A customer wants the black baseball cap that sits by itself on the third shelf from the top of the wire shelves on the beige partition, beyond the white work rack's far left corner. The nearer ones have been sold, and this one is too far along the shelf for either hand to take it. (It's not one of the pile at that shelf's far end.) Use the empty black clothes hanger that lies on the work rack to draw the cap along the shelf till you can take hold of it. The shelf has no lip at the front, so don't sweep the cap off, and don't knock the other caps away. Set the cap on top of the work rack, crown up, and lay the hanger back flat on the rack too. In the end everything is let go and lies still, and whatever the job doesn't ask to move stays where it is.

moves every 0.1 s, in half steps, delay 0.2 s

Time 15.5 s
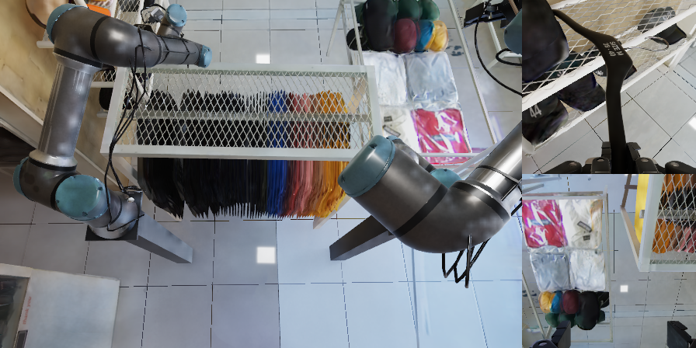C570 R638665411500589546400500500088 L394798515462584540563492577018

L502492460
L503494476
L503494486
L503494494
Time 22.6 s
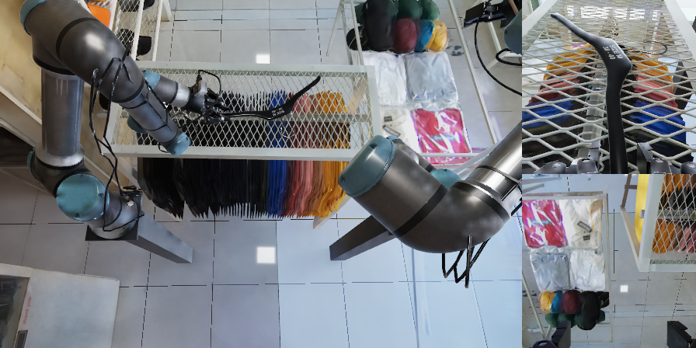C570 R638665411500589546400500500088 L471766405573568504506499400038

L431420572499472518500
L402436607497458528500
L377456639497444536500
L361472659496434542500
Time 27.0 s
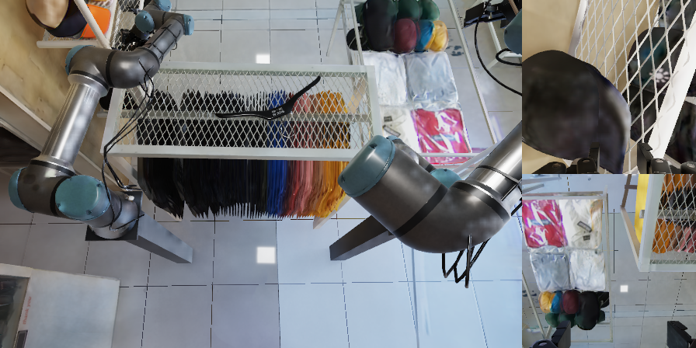C570 R638665411500589546400500500088 L343818521430570483565571527038

L496504499
L493510497
L479524492498498500500
L468536488
L460546486496496499500
L454550485
L456548487
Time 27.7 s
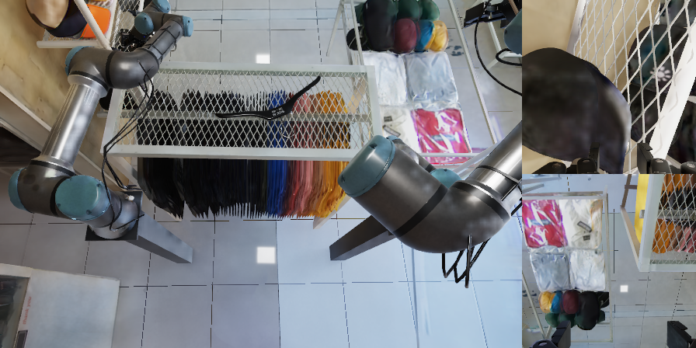C570 R638665411500589546400500500088 L340821520430570482565571527038

L460544488
L463538491
L465536491
L469530492
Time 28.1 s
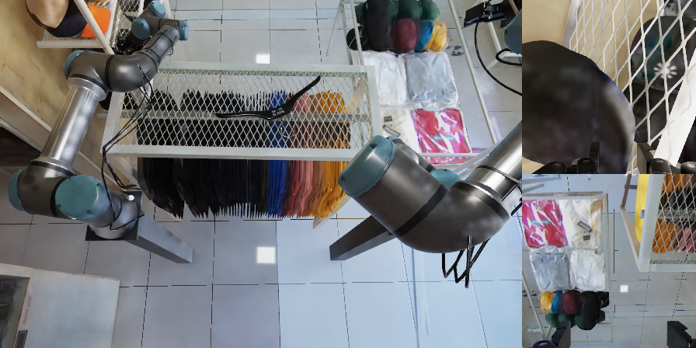C570 R638665411500589546400500500088 L335827518431570481565571527038

L473526493
L481518494
L489512496
L492506498500500500462
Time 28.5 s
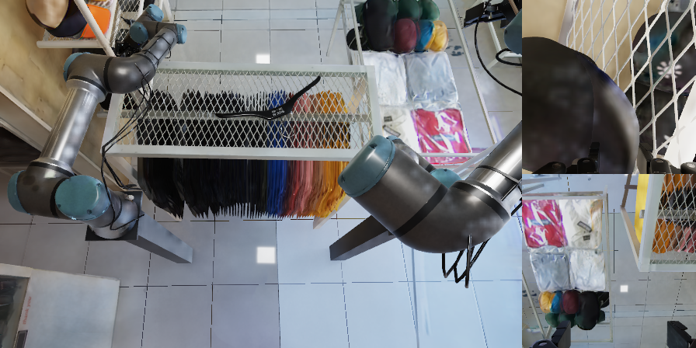C570 R638665411500589546400500500088 L332830517431570481565571527038

L496504499500500500462
L498502500500500500462
hold
L500500500500500500469
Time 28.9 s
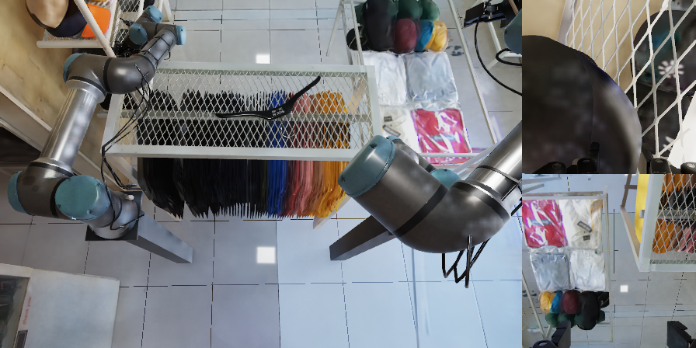C570 R638665411500589546400500500088 L331831517431570481565571527031

L500500500500500500473
L500500500500500500473
L500500500500500500473
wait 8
L502494500500500502490
L504488501499502504490
L512472500497504507490
L520454502496506511490
L526438503497508514490
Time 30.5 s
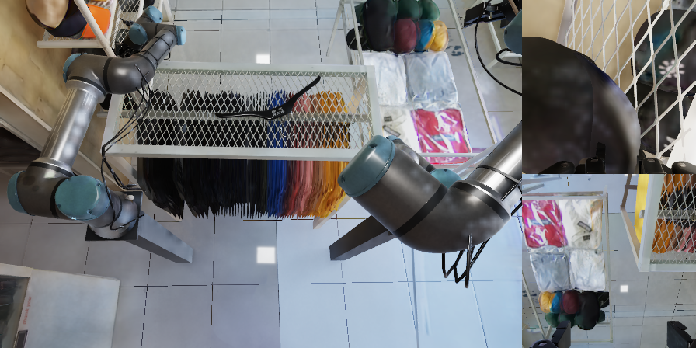C570 R638665411500589546400500500088 L331831517430569481564572527027

L529428506497508516490
L527436505497508514490
L524446505498506510490
L518462503499504506490
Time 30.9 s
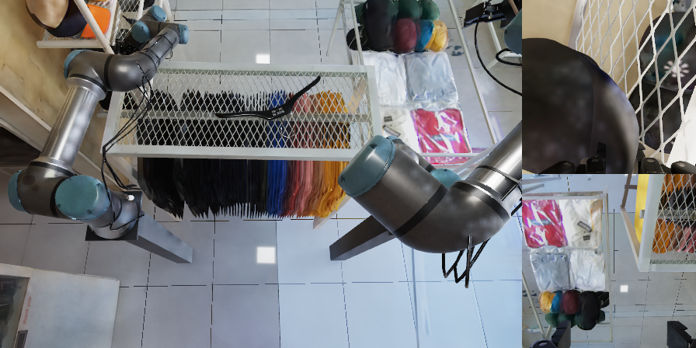C570 R638665411500589546400500500088 L333825517426565482560576523026

L511474504
L507482503
L506488503
L506490503
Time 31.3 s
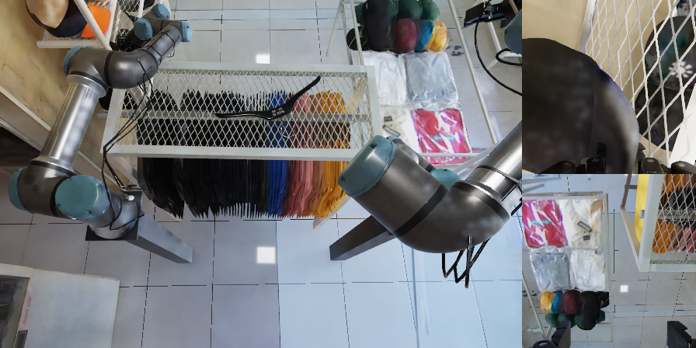C570 R638665411500589546400500500088 L335821517424563482559578522026

L504492503
L504492503
L502494502
L502496502
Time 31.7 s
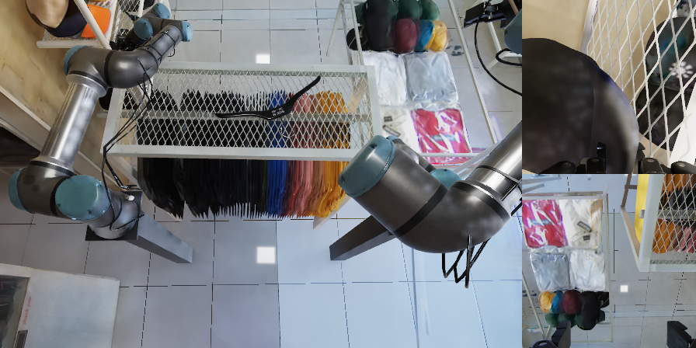C570 R638665411500589546400500500088 L335820517424563482559578522026

hold
hold
hold
hold
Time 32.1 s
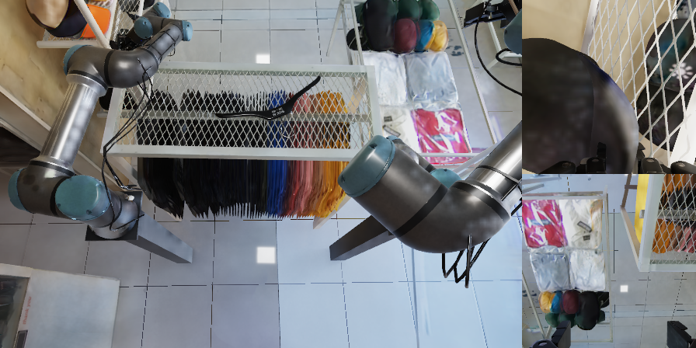C570 R638665411500589546400500500088 L336819517424563483559578522025

L512500500500502500490
L524500501500504500490
L560494504500510500490
L593488506500514500490
L629482507500520500490
L655480508500524500490
L676476508500526500490
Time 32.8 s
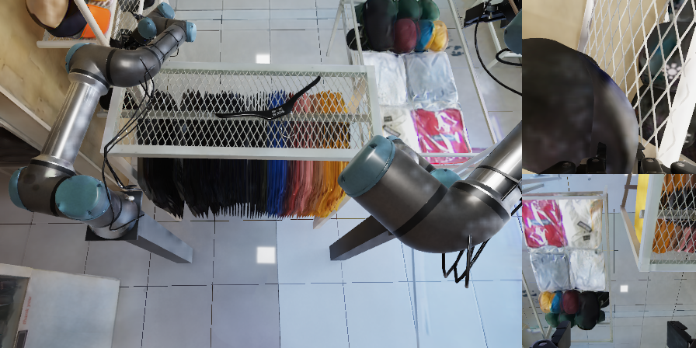C570 R638665411500589546400500500088 L344819518423563486560578520025

L688474506500526500490
L701470502500526500490
L710466498500524500490
L717462495500522500490
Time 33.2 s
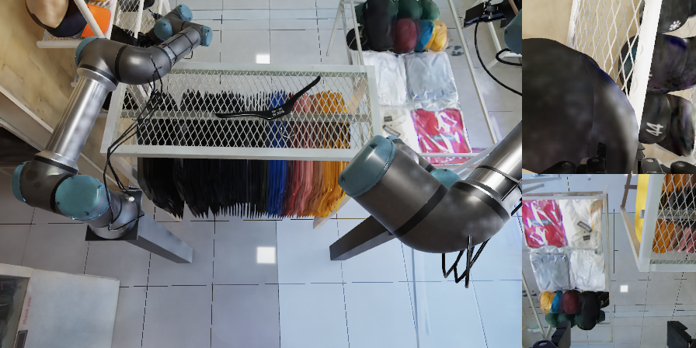C570 R638665411500589546400500500088 L365816519422562494561578513025

L720460492500522500490
L706442489500520500490
L692426488500520500490
L660392484500518500490
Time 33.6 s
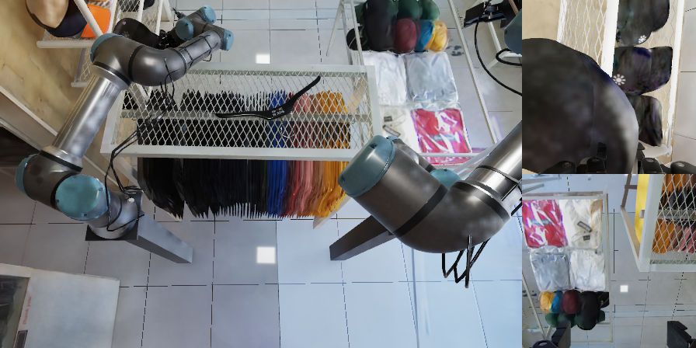C570 R638665411500589546400500500088 L391811519422562502562578507025

L632366479500516500490
L597332474500514500490
L571310469500512500490
L553294468500512500490
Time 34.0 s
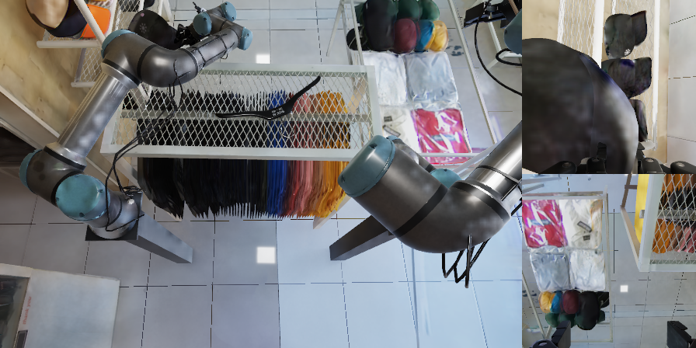C570 R638665411500589546400500500088 L410798517422562508563578503025

L541284465500512500490
L537290456500512502490
L533296447500510502490
L530320428500510500490
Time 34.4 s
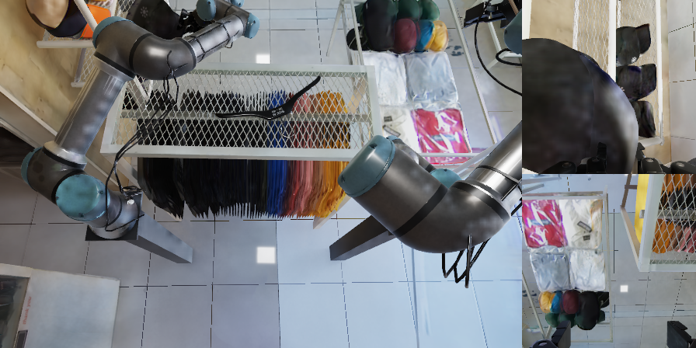C570 R638665411500589546400500500088 L416773513423562512563578500025

L527342412500510500490
L524376385500508500490
L522402364500508500490
L519438337500508500490
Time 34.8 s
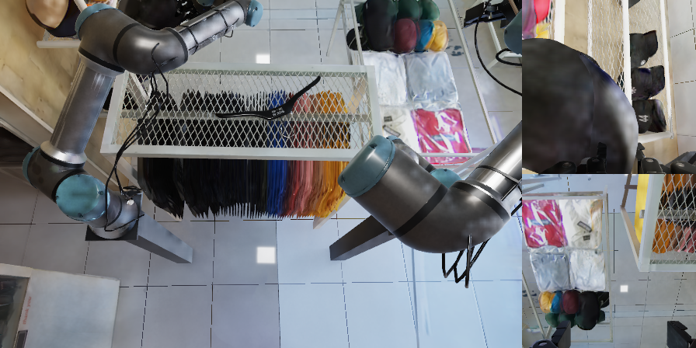C570 R638665411500589546400500500088 L420751505423562515563578497025

L517464316502508500490
L515490297502506500490
L514506283502506500490
L513516274502506500490
